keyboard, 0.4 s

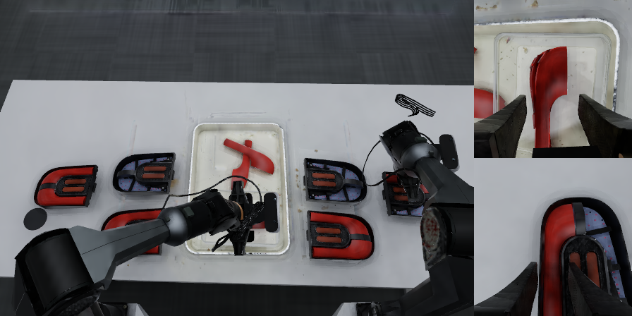R 415 767 320, 49 87 3, -6 6 -100, 31. L 15 780 215, 28 94 20, 1 21 -98, 54. Camera 856, -1 90 43, 100 2 0

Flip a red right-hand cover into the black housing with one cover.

L> d4 f14 w5
